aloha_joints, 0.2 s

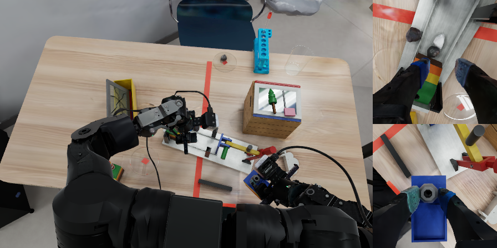R joints -3 79 -57 117 42 -4 -12, 161 -152 116, 36 44 -82, 77 -64 -1, 22. L joints -46 -24 73 75 -42 -29 62, 285 50 73, 5 -19 -98, -98 -18 -2, 31. Camera -6 22 863, 38 5 -92, 13 -99 0
[-0.800, -0.413, 1.274, 1.313, -0.728, -0.506, 1.082, 0.34, -0.061, 1.385, -0.994, 2.043, 0.740, -0.071, -0.216, 0.24]

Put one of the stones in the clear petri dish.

[-0.808, -0.347, 1.259, 1.243, -0.726, -0.507, 1.123, 0.35, -0.061, 1.385, -0.994, 2.043, 0.740, -0.071, -0.216, 0.00]
